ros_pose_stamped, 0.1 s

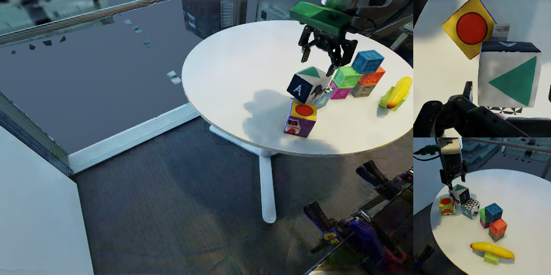R 554 -113 176, -1 0 -100, 100 -1 -1, 88. Camera 250 416 526, 57 -28 -78, -50 -86 -6
pose: {position: {x: 0.5541, y: -0.1127, z: 0.1757}, orientation: {x: -0.712, y: -0.702, z: 0.005, w: 0.003}}
gripper: {position: 0.0884}

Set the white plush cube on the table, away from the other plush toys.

pose: {position: {x: 0.5596, y: -0.1126, z: 0.1447}, orientation: {x: -0.711, y: -0.703, z: 0.002, w: 0.001}}
